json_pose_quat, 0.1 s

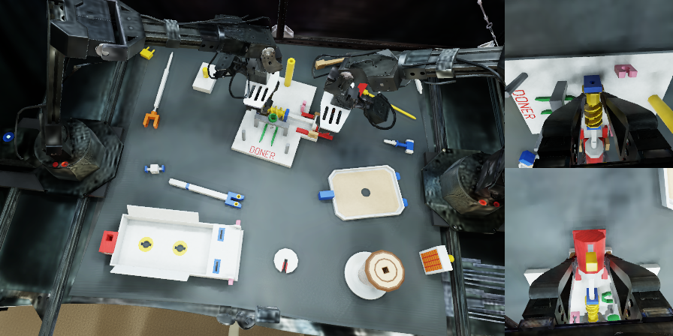R 139 -126 43, 1 1 -100, -97 24 -1, 36. L 175 24 41, -1 -2 -100, 97 -24 -1, 17. Camera -305 21 802, 38 2 -93, 9 -100 1
{"right": {"position": [0.139, -0.126, 0.043], "rotation": [0.005, -0.617, 0.787, -0.001], "gripper": 0.036}, "left": {"position": [0.175, 0.024, 0.041], "rotation": [0.003, 0.786, 0.618, -0.009], "gripper": 0.017}}

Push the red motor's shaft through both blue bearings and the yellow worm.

{"right": {"position": [0.139, -0.122, 0.042], "rotation": [0.006, -0.618, 0.786, 0.000], "gripper": 0.000}, "left": {"position": [0.175, 0.023, 0.041], "rotation": [0.003, 0.787, 0.617, -0.009], "gripper": 0.000}}
